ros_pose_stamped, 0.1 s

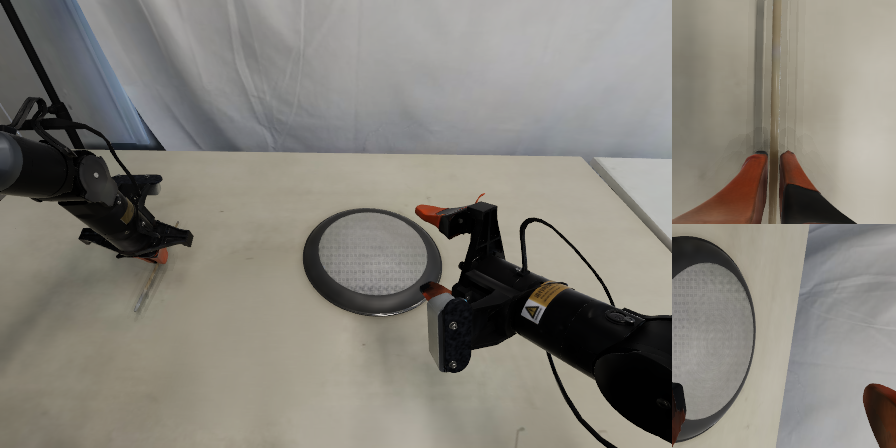R 255 -128 172, 79 49 -38, 36 14 92, 99. L 357 294 38, 27 0 -96, -1 -100 0, 4. Camera -9 -11 483, 71 0 -70, 1 -100 1
right_pose: {position: {x: 0.2551, y: -0.1276, z: 0.1715}, orientation: {x: 0.430, y: 0.711, z: 0.495, w: 0.253}}
right_gripper: {position: 0.0985}
left_pose: {position: {x: 0.3571, y: 0.2942, z: 0.0382}, orientation: {x: 0.990, y: -0.004, z: 0.138, w: 0.000}}
left_gripper: {position: 0.0036}

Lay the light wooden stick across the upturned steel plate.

right_pose: {position: {x: 0.2466, y: -0.1326, z: 0.1497}, orientation: {x: 0.443, y: 0.732, z: 0.461, w: 0.235}}
right_gripper: {position: 0.0993}
left_pose: {position: {x: 0.3600, y: 0.2949, z: 0.0469}, orientation: {x: 0.989, y: -0.005, z: 0.145, w: -0.003}}
left_gripper: {position: 0.0000}
